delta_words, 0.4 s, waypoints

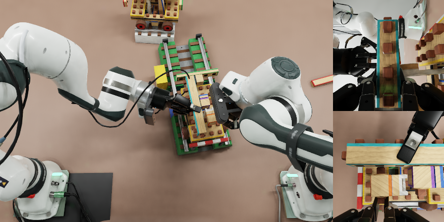R 185 831 285, -25 97 -2, -17 -2 99, 13. L 103 822 308, 94 -1 -34, 1 100 1, 32. Camera 1035, -1 94 35, 100 1 0

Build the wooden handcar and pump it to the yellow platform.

R right 3 up 8 near 3 tipnear 1 cw 1 close 13 L tipaway 0 close 32
